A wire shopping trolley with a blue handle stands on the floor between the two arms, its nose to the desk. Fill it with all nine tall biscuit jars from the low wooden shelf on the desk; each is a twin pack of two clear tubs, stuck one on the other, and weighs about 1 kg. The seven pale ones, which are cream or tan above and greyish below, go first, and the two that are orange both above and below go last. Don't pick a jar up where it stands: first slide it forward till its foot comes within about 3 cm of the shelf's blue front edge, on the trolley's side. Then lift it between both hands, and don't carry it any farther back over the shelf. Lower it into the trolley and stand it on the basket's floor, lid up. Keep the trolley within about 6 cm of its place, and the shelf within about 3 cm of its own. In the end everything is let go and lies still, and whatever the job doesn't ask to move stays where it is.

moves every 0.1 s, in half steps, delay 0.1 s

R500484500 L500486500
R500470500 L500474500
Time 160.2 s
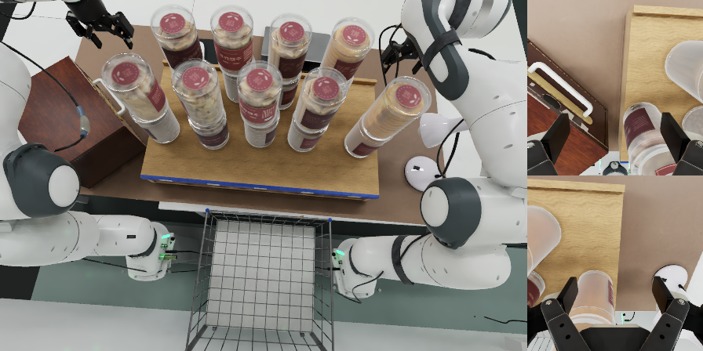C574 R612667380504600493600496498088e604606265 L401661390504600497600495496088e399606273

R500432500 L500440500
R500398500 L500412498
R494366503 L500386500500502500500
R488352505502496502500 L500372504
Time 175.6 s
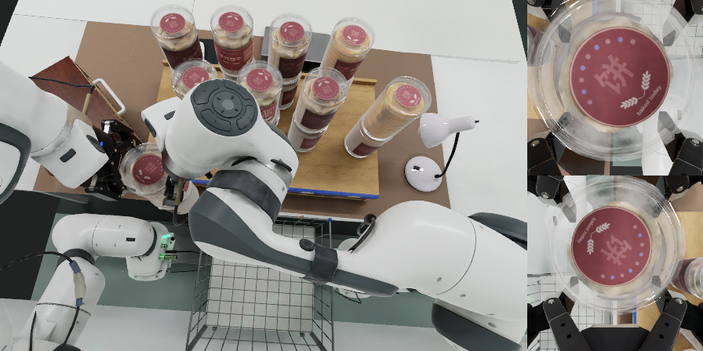C574 R456640286456590502508502600085e593603235 L439638287517599497496498400083e398632196

R548484441504498520490 L616488439501508490490
R552484436504498520490 L620488435501508490490
R546484441502498518490 L616486439499508490490
R550482438504498518490 L618486437501508490490
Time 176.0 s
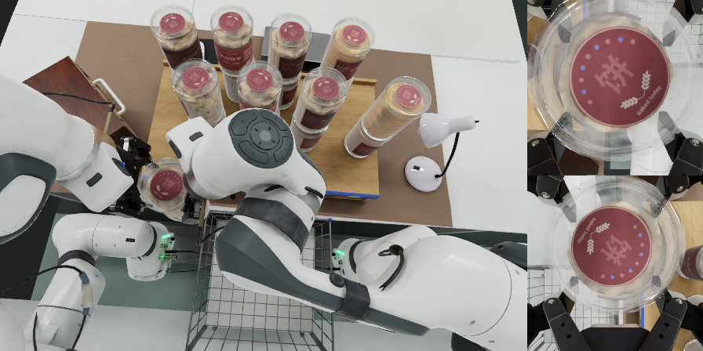C574 R466641278456590502508501600085e601604224 L449639279517599498496498400083e398635193

R552482436504498520490 L620484435499506490490
R544480441502498520490 L614484440499506492490
R548480439502498520490 L618482437499506492490
R550480436502498520490 L620482435499506492490
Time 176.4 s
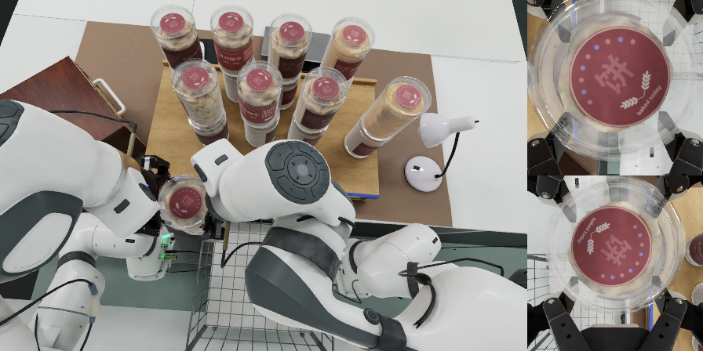C574 R476642270457590502508501600085e610607215 L459640271517599498496499400083e398638191

R546480441502498522490 L616482439499506492490
R541486435502498522490 L612488434501506492490
R539492430504498522490 L609494430501508492490
R531494432502498522490 L603496431501508492490
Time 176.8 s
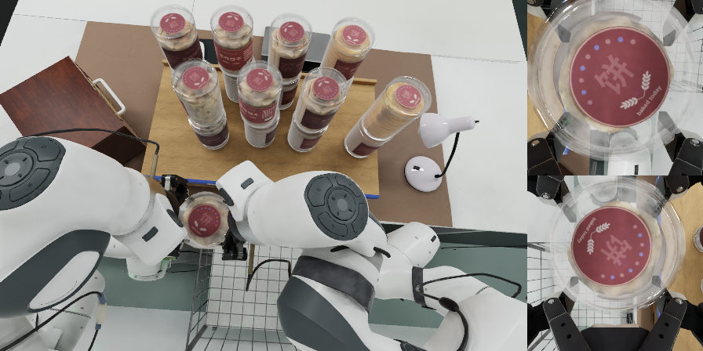C574 R486643261457590502508501600085e619612207 L468641262517599498496499400083e398640189

R522504425502500522490 L595506426499508490490
R514512422502500522490 L586512422499508490490
R506514425502500522490 L579516425499508490490
R496524426502502520490 L569526426501508490490
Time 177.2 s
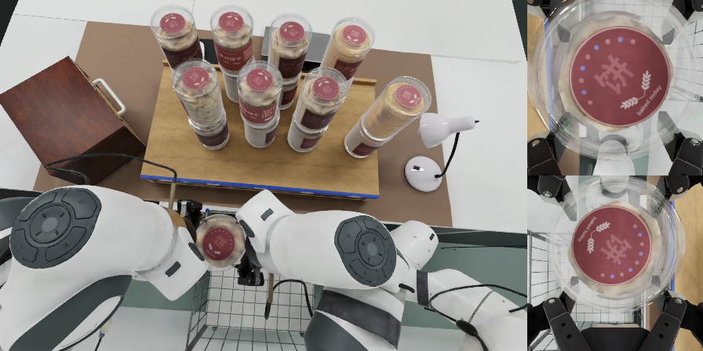C574 R493646250456590502506501600085e628617201 L475644250516599498496498400083e397645187

R486532427502502520490 L559534427501506490490
R477534434502502520490 L551536434501506488490
R471538435504504522490 L548538437503506488490
R469540437504504522490 L546540437503506488490
